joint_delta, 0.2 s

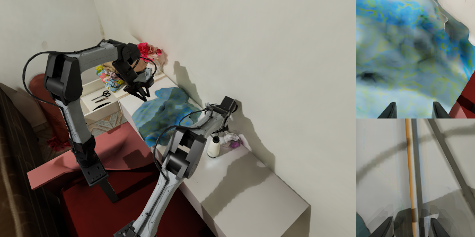R joints 20 146 123 -42 -14 -41, 541 27 132, 30 37 -88, 88 -47 10, 27. L joints 25 99 83 -71 35 84, 332 261 281, 27 -50 -82, -87 -50 2, 28. Camera 47 -360 935, 38 51 -77, 80 -60 0

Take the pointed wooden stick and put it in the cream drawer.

R501505500499502494499 L500500500500500500501
